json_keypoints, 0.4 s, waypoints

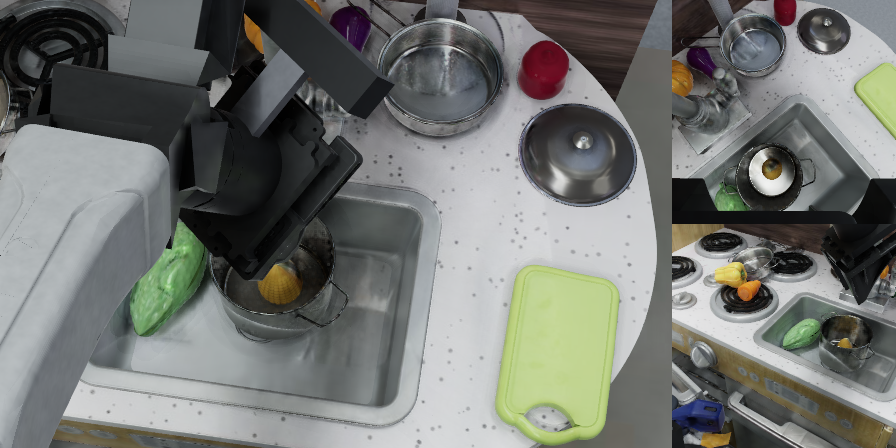R 373 -55 104, 40 -35 -85, -65 -76 1, 40. Camera 64 -148 770, 43 6 -90, 14 -99 0
{"arm": {"points": [325.5, -12.5, 205.9, 392.6, -32.3, 103.9, 353.7, -77.5, 104.6]}}

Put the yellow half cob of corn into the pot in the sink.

{"done": true}
